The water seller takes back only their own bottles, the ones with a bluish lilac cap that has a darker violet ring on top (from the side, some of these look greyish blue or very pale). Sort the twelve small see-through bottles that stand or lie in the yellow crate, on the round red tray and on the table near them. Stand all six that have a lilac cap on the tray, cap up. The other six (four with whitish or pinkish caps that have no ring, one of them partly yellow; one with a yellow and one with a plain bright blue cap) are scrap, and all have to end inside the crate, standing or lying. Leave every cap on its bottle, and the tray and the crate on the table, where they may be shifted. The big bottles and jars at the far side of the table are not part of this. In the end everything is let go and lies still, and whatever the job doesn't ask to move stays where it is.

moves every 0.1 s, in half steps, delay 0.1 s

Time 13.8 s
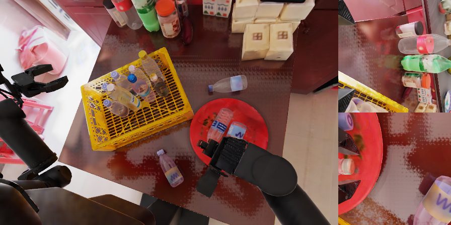C571 R499678259477596515417473549046e556592183 L360627337547558567582500443103e373620229

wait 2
R501502497498502501460
R500500500500502500460
R500500500500502500464
R500500500500500500473
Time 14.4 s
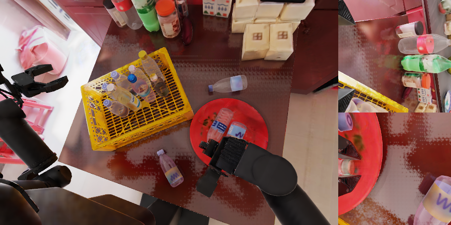C571 R499678259477596514418473550028e556592183 L360627337547558567582500443103e373620229

R500500500500500500473
R500500500500500500473
R502486499
R502474499
R499450503501502502490
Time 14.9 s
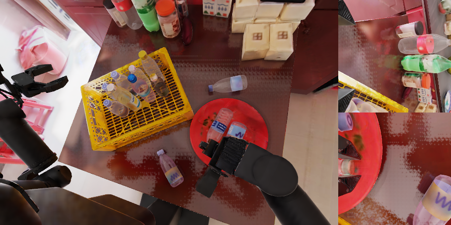C571 R499677259477596514418473550028e556591183 L360627337547558567582500443103e373620229

R494434506502502506490
R476412522501508516490
R462398533500516527490
R452390547501520537490
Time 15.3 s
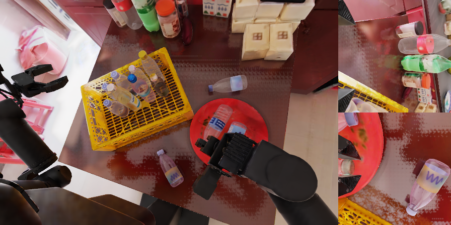C571 R495662261468594515423465554028e558588183 L360627337547558567582500443103e373620229

R448390550500522542490
R443390553502526546490
R440390555500526548490
R438392551498526553490
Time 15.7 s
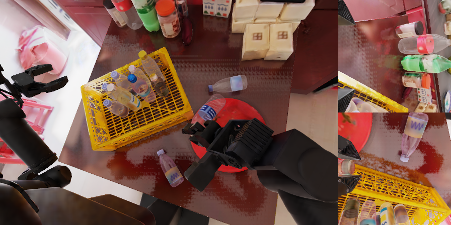C571 R483639271443579522448445565028e558589183 L360627337547558567582500443103e373620229

R437390553498526555490
R436396549495526558490
R430404545493524559490
R433424542489522558490
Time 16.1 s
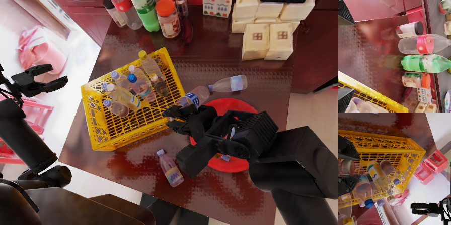C571 R469617281421552532487434574028e550597182 L360627337547558567582500443103e373620229

R435440535485520559490
R447468533481520554490
R455488531478520551490
R470506526480518542490
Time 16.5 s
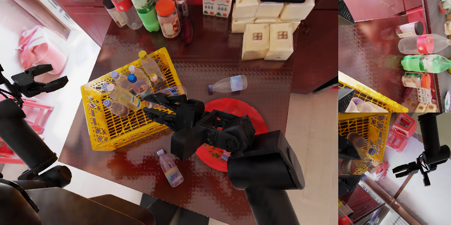C571 R457606289412521542524444579028e538606181 L360627337547558567582500443103e373620229

R480516523481516533490
R490518516486510521490
R497514509490506514490
R502508506495504506490
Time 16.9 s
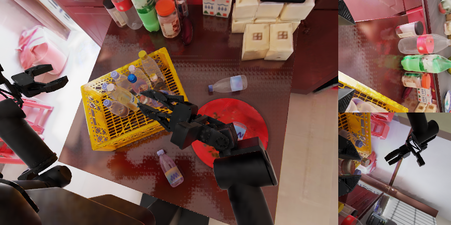C571 R454608293413509548541459582028e529611179 L360627337547558567582500443103e373620229

R501502502
R500500500
hold
R501506504495504506490
R500512508492506509490
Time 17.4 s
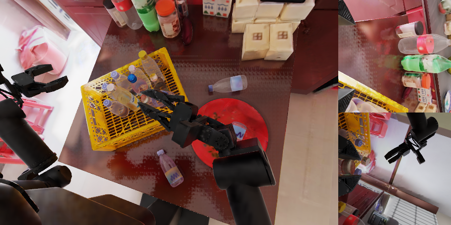C571 R454609294413507550544462581028e527611178 L360627337547558567582500443103e373620229

R510534520484514517490
R520550531479520526490
R532570536474526529490
R542576539471530528490
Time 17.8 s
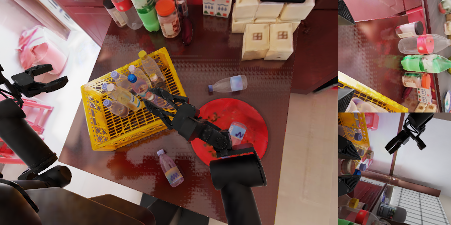C571 R457616299419502559557478579028e522613177 L360627337547558567582500443103e373620229

R541568529476526522490
R536556520480522517490
R522544510490512509490e504498499
R509538501e517498507
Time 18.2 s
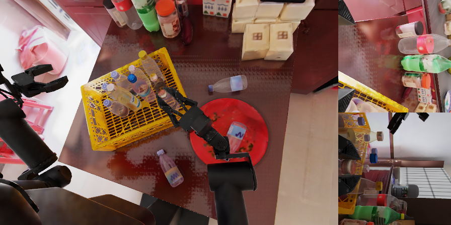C571 R464628304430500571571499570028e515614175 L360627337547558567582500443103e373620229

R501530497
R500520500
R501510502
hold
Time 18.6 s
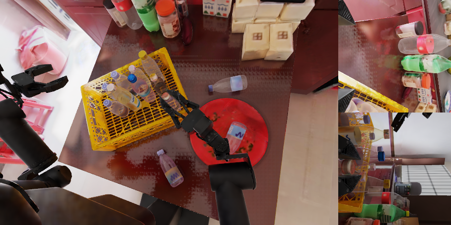C571 R465634304430500572572500570028e516614176 L360627337547558567582500443103e373620229

hold
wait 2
R499498498500500500519
R501498497500500500519
R511496488500500500517
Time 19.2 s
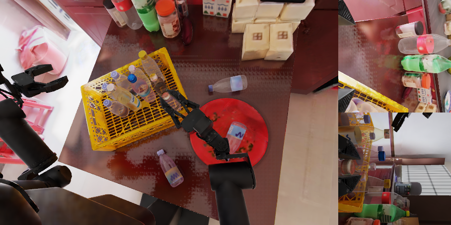C571 R465634305430500572572500570034e516614175 L360627337547558567582500443103e373620229

R521494479498500501508
R540488460e537474463
R554482445497498499500e545464450
R550474440480492502500
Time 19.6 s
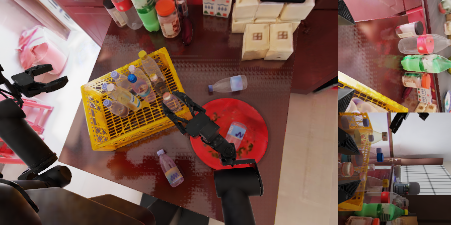C571 R470631299430500571571501570046e521611171 L360627337547558567582500443103e373620229

R539466444464486507500
R522458449457482503500
R512460457453482498500
R499462465455482491500
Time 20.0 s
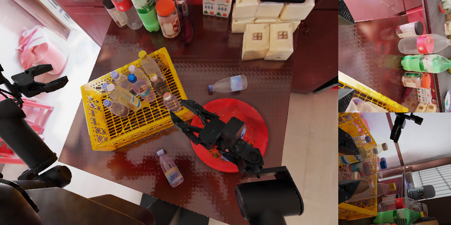C571 R477625289423515562564524573046e535600165 L360627337547558567582500443103e373620229

R493466471457484484500
R488470474462484478500
R486474475468484477500
R483484474470484472500e535514606
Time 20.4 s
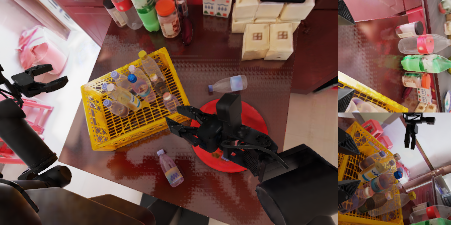C571 R474621281420540544559543568046e549594174 L360627337547558567582500443103e373620229

R482492474471484469500e525520633
R479498481478482471500
R483512486480480471500
R479522486480478471500e528460631
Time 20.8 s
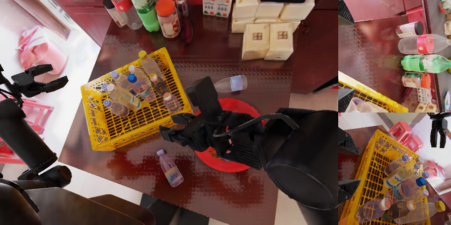C571 R470622274427564523561545565046e554596198 L360627337547558567582500443103e373620229

R477530488480476471500e535434625
R485546486481480466500
R483548484483482466500
R475556481480484464500
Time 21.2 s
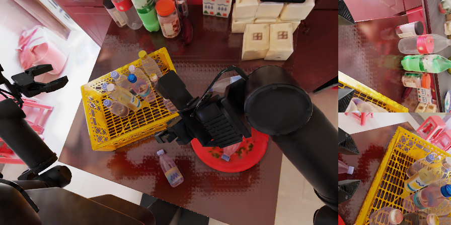C571 R465629270440580503561542567046e557587223 L360627337547558567582500443103e373620229

R473562481481488460500e471444616
R466580473483494453500e454452613
R466594466487500445500
R464604453492506448500
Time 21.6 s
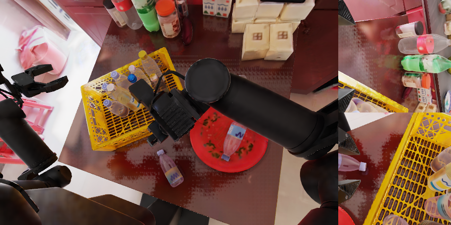C571 R458643266467594490569531565046e549580245 L360627337547558567582500443103e373620229

R461610449499512450500
R467594449501514462500
R470578451502512472500e438524523
R484552469503508482500e460500525
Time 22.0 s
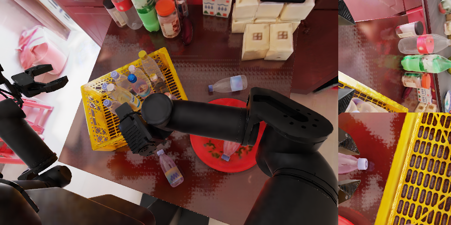C571 R451663258497600492582507557046e533585255 L360627337547558567582500443103e373620229

R494530481505502488500
R501512496503502495500
R498504494e495494506
Re498492507
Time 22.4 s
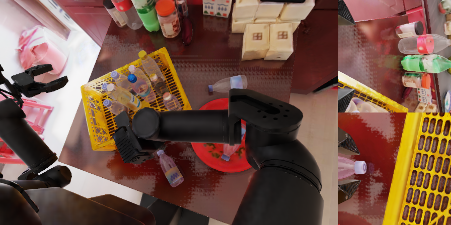C571 R450668255503600494584501555046e528586257 L360627337547558567582500443103e373620229

hold
hold
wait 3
R499516498
R501532497
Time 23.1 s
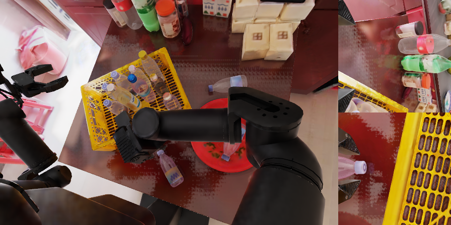C571 R450668255503600494584501554046e528585258 L360627337547558567582500443103e373620229

R503550495
R504558492499502498500e488506502
R504546492e489500505
R506532500
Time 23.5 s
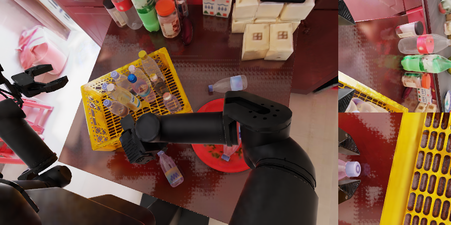C571 R449678254503600493584501554046e526587257 L360627337547558567582500443103e373620229

R503516503
R502506499
hold
hold
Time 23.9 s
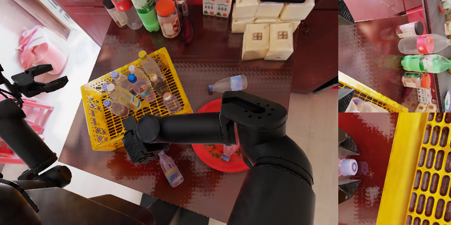C571 R450681254504600494584500554046e526587258 L360627337547558567582500443103e373620229

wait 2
R501500502500500500460
R501500502500500500460
R500500500500500500463
R500500500500500500472
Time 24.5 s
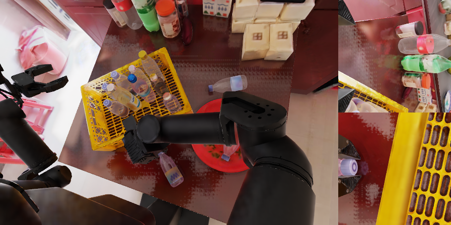C571 R450681254504600494584500554029e526587258 L360627337547558567582500443103e373620229

R500500500500500500472
R500500500500500500472
R500486500
R500472500
R502444508506500505490
R509428516511502509490
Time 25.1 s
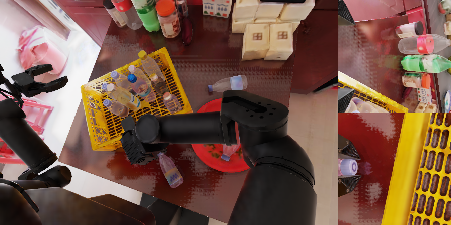C571 R450677254504600494584500554029e528586257 L360627337547558567582500443103e373620229

R525418534526506521490
R540418548542510533490e625452438
R552420551547512538490e640454400
R557422547549512537490
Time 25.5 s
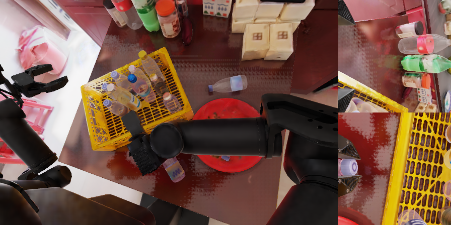C571 R455662263486597518586503550029e545579248 L360627337547558567582500443103e373620229

R558426545549514535490
R558428538544514532490
R561434533541514529490
R563436533542512527490
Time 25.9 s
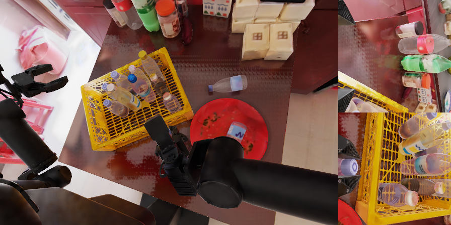C571 R466645275466578553589508546028e566571220 L360627337547558567582500443103e373620229

R571448526543508522490
R581460525542508520490
R587490517538504515490
R585508509535500512490
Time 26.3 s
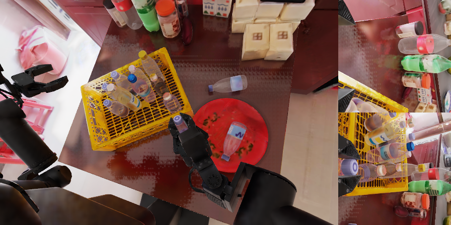C571 R478632283456547577589509545028e572562197 L360627337547558567582500443103e373620229

R580524502535498510490
R576530501535496510490
R564536497531494511490
R556536497530494509490e479572526
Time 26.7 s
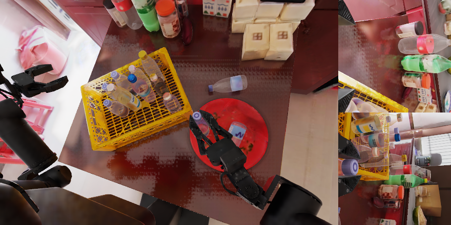C571 R494634285451520585587504549028e571566195 L360627337547558567582500443103e373620229

R541532496523494507490e477568520
R532528496519496507490
R518516498512496505490
R511512501507498502490
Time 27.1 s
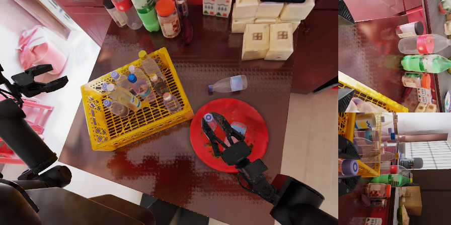C571 R501638284447504585585501553028e567577199 L360627337547558567582500443103e373620229

R507502502
hold
hold
hold
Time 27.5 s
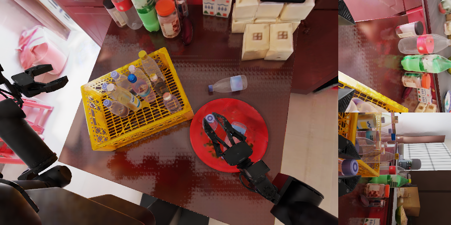C571 R502639284447501584585500553028e565580201 L360627337547558567582500443103e373620229

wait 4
R500514500
R500528500
R498530501
R501522502
R503510501
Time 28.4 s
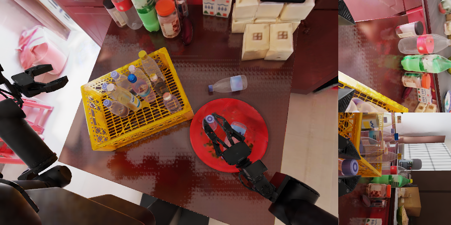C571 R502644284446500584584500554028e564584202 L360627337547558567582500443103e373620229

R500504500
hold
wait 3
R502500499500500500540
R502500499500500500540
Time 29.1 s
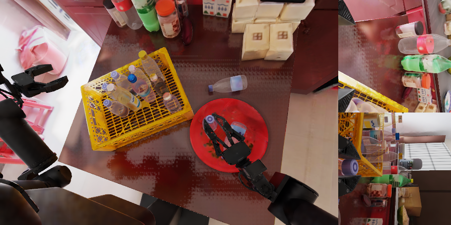C571 R502644284447500585585500553030e563584202 L360627337547558567582500443103e373620229

R508496487500500500540
R516494476500500500523
R532490454499502498510
R541486437
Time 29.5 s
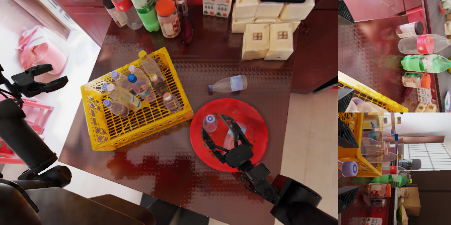C571 R504643281447500585585500553071e564583200 L360627337547558567582500443103e373620229

R545504444490516501500
R544524459484530501500
R535542466475544501500
R537554472471556501500e495498456
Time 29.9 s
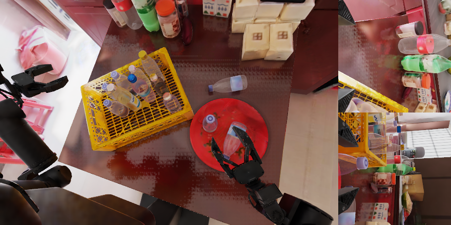C571 R514645272461507592592503538073e565580193 L360627337547558567582500443103e373620229

R529556472471560501500e490508461
R528558470469562501500
R519556475469560501500
R515556481471558501500
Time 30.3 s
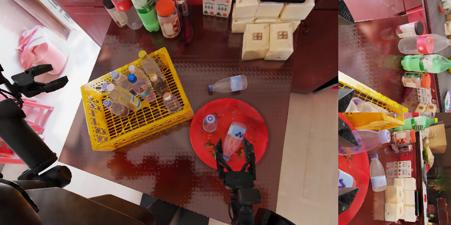C571 R523658267506528596600505493073e563582188 L360627337547558567582500443103e373620229

R505548490477546501500
R499542496482538502500
R497528499489526499500e474532491
R492516502494514500500e481522485
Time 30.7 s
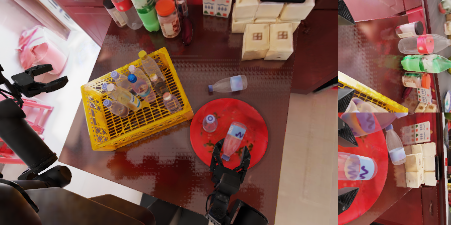C571 R525667265536542584592501460073e559589188 L360627337547558567582500443103e373620229

R499510496496508501500
hold
hold
hold
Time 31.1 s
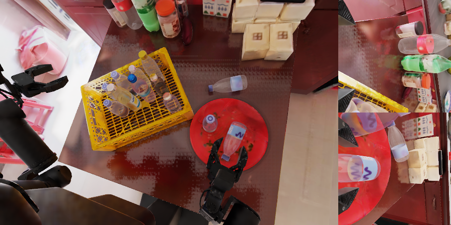C571 R525669265539544581590500456073e556592187 L360627337547558567582500443103e373620229

hold
R507510510
R513518521
R519526534
R521530540
R517522534
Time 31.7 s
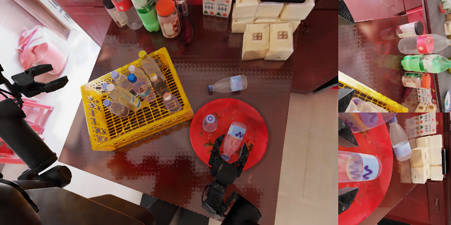C571 R527674269539545580590500456073e555593188 L360627337547558567582500443103e373620229

R512514526e490510495
R506506513e493506492
R504504499
hold
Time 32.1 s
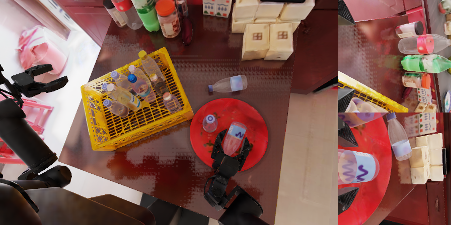C571 R529676273540544581590501456073e554595188 L360627337547558567582500443103e373620229

hold
hold
R500502500497500499460
R500502500497500499460
R500500500500500500460
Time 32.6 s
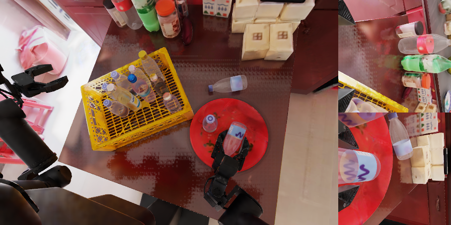C571 R529676273540544580590500456061e554595188 L360627337547558567582500443103e373620229

R500500500500500500460
R502498499500500500460
R500498500500500500460
R500486500
